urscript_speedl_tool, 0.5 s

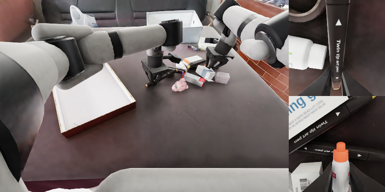R 297 379 544, -18 98 4, 97 17 15, 23. L 38 386 455, 0 100 -1, 45 -1 -89, 14. Base. Camera 399, 0 72 70, 100 0 0

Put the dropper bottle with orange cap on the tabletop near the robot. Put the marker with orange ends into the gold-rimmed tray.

speedl(in_tool([-0.010, -0.006, -0.013, 0.02, -0.04, 0.01]), a=5) # right
rq_move(255) # right
speedl(in_tool([0.008, -0.004, -0.043, 0.03, 0.01, 0.01]), a=5) # left
rq_move(255) # left
set_base([0.001, 0.000, 0.000])
